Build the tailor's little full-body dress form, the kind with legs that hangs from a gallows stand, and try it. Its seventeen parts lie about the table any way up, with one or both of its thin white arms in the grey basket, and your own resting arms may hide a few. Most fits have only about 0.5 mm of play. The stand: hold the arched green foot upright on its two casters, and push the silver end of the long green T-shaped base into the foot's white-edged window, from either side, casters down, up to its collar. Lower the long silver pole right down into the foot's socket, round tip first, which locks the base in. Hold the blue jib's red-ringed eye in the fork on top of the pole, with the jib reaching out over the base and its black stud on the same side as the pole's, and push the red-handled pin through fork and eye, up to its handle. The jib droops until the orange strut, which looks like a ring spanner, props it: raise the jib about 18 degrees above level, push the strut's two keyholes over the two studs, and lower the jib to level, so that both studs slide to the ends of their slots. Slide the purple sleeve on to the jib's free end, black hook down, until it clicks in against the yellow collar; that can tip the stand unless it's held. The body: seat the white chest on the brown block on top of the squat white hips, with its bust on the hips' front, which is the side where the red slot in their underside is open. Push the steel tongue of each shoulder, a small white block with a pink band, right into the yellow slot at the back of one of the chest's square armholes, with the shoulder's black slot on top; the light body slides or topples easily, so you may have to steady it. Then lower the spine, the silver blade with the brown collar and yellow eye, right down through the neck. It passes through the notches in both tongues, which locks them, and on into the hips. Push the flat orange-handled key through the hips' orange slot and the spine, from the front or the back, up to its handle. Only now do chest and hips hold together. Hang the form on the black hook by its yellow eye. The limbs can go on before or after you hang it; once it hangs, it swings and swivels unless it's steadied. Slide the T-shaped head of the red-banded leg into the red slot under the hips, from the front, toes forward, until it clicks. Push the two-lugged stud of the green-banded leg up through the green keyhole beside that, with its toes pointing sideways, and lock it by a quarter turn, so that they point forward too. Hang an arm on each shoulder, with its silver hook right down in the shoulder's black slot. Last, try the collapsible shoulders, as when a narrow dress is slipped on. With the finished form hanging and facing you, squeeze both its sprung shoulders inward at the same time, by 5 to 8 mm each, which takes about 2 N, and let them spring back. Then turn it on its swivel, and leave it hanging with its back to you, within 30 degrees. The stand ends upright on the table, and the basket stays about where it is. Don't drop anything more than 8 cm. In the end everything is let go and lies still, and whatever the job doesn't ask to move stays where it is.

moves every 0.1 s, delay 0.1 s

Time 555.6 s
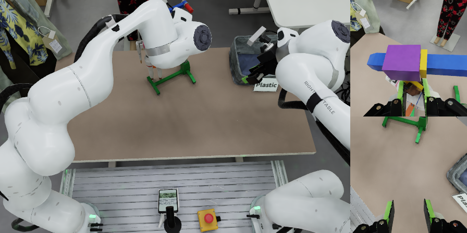C564 R567701388458587526563508577050e619647255 L480693430451562561578500562033e419649312

L499499500500500500508
L500498500
L500498500
hold
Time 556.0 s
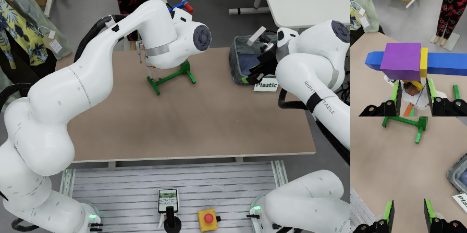C564 R567701388458587526563508577050e619647255 L479693430451562562578500562042e419649312

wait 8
L504493493
L509487487
L513482482
L513484482
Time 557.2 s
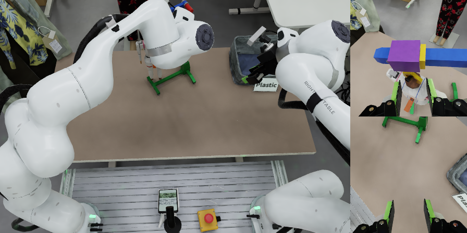C564 R567701388458587526563508577050e619647255 L483688426451562562578500562042e419649310

L511487486
L510487487
L509490490
L507493492
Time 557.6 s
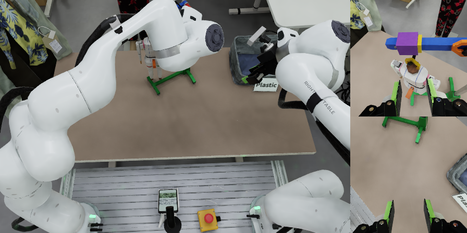C564 R567701388458587526563508577050e619647255 L487682420451562561578500562042e421649309

L503497497
hold
hold
hold
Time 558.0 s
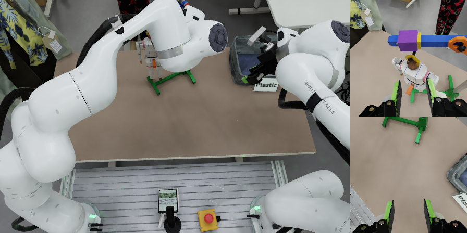C564 R567701388458587526563508577050e619647255 L488681419451562561578500562042e422649309

hold
hold
hold
hold
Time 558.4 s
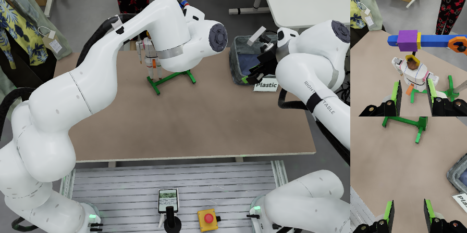C564 R567701388458587526563508577050e619647255 L488682419451562561578500562042e422649309

hold
hold
hold
hold
